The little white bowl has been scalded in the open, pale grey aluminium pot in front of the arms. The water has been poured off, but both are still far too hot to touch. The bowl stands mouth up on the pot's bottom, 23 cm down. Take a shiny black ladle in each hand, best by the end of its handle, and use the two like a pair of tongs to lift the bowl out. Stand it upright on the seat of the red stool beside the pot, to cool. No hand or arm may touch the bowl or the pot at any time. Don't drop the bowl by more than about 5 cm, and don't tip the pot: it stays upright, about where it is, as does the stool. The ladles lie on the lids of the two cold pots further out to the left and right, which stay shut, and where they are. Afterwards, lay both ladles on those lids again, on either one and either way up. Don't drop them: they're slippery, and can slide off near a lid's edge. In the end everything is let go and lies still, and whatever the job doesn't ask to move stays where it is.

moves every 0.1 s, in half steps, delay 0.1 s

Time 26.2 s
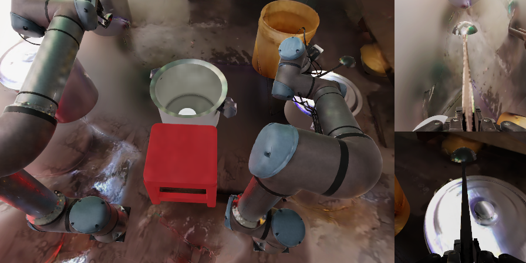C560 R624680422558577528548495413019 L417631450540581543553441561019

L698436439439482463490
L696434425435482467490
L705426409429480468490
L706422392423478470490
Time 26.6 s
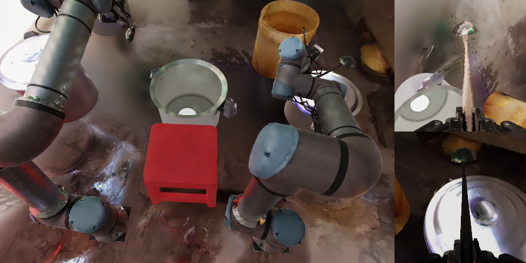C560 R624680422558577528548495413019 L444621441552583522537455581019

L697422383424478476490
L678424379426478482490
L657430382431480488490
L633438390439482491490
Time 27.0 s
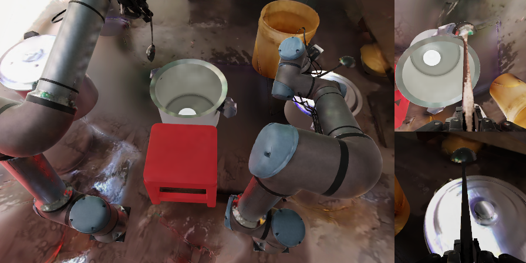C560 R624680422558577528548495413019 L467612427558581502526479594019

L608448405447484494490
L584458421458486498490
L559470443468490499490
L539482463480494500490
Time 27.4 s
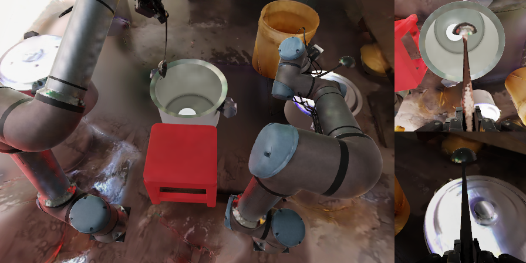C560 R624680422558577528548495413019 L477607417560580491521495598019

L522490480488496499490
L511496489494498501490
L506498496
hold
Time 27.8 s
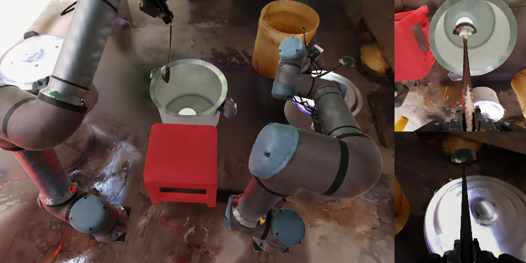C560 R624680422558577528548495413019 L479606415560579488519500598019

hold
hold
hold
hold
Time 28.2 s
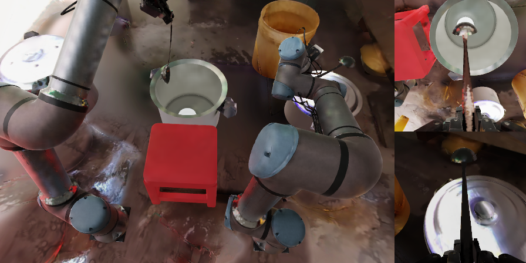C560 R623680422558577528548495413019 L480606415560579488519501598019

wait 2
R496498502
R487494509504500504490
R470486521509502511490
R449476534516504519490
R426464548522508526490
R403452560527512536490
R379438568532514543490
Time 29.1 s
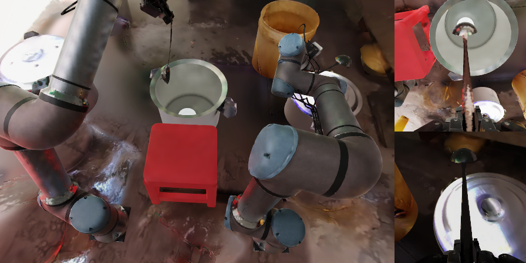C560 R615676428551580533546507411019 L480606415560579488519501598019

R356426572533518553490
R333412570533520561490
R313400566534524567490
R294386557530526574490
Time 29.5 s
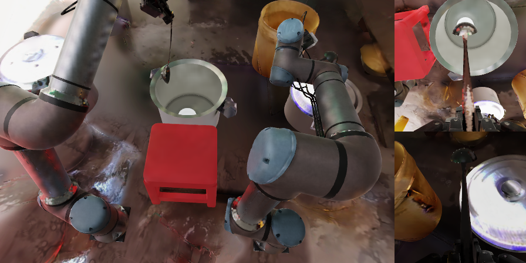C560 R597667436534585541534530411019 L480606415560579488519500598019

R279374545527530580490
R266362530521532585490
R317390517514524567490
R311384502510524569490
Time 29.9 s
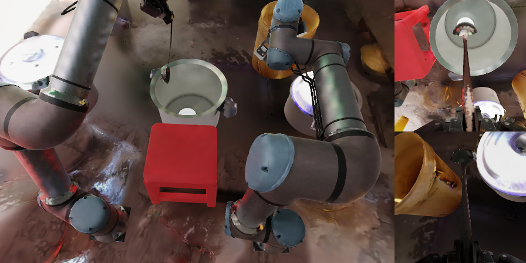C560 R574654441513588546513545412019 L480606415560579488519501598019

R304374488504526572490
R285358474501528578490
R327384474499522562490
R322376461493524565490
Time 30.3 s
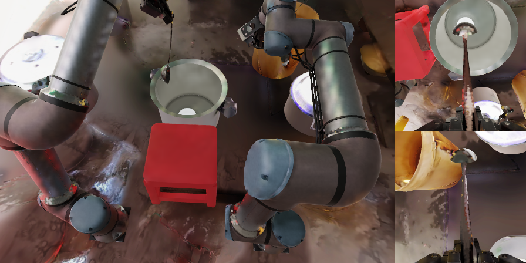C560 R551640440492587548490547412019 L480606415560579488519501598019

R319368447490524567490
R308356432484526572490
R302346416478526574490
R348380431481520556490
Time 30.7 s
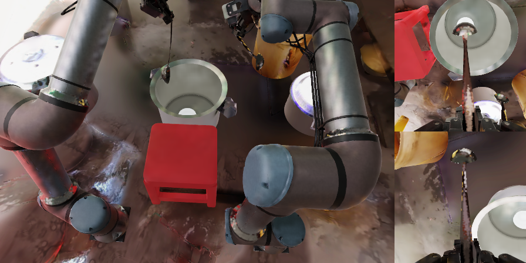C560 R527622433470584545466535412019 L480606415560579488519500598019

R357382424478518554490
R367386421478516550490
R368384415476516550490
R376386412474514548490
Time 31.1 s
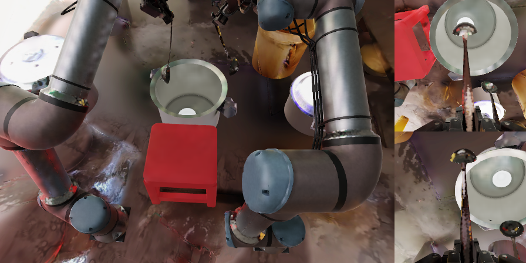C560 R512610425457581541455520413019 L480606415560579488519500598019

R391398419475512542490
R412416429479510534490
R437438447484508525490
R459460463489504515490
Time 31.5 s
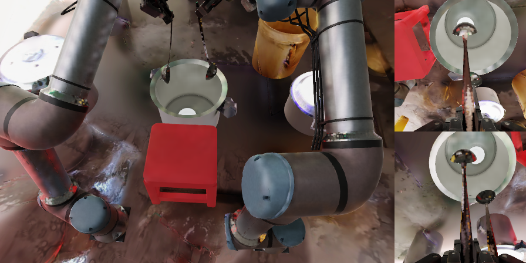C560 R500599416446576536449504414019 L480606415560579488519500598019

R476476478495502508490
R487486487
R493492493
R496494494
